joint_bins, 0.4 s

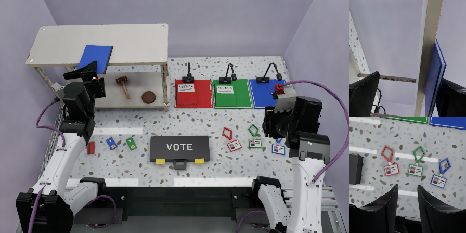R joints -10 43 61 -61 -13 -13, 199 -311 244, 74 10 -67, 14 -99 1, 29. L joints -4 58 44 7 -14 -92, 379 289 316, 97 19 -12, 12 2 99, 81. Camera -176 -5 964, 49 2 -87, 0 -100 -2

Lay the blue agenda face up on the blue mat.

128 128 128 128 128 128 87 128 129 137 119 128 127 236
